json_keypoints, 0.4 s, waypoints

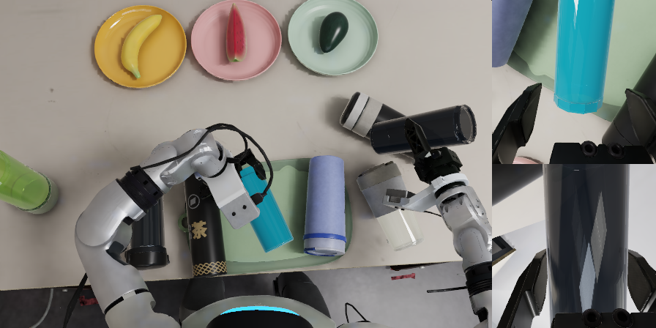R 351 -287 166, 93 19 -30, 6 75 66, 62. L 267 20 95, -12 -37 -92, -40 87 -30, 79. Camera 76 16 939, 27 0 -96, -1 -100 0
{"right": {"points": [239.4, -310.0, 202.2, 348.8, -317.7, 138.5, 354.0, -256.5, 192.8]}, "left": {"points": [281.2, 64.5, 206.0, 247.7, 62.6, 80.6, 286.9, -22.9, 110.4]}}

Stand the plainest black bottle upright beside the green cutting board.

{"right": {"points": [176.9, -387.4, 188.5, 288.2, -373.9, 140.7, 280.5, -334.5, 152.2]}, "left": {"points": [281.2, 64.3, 205.9, 247.8, 62.0, 80.8, 286.6, -22.7, 110.1]}}
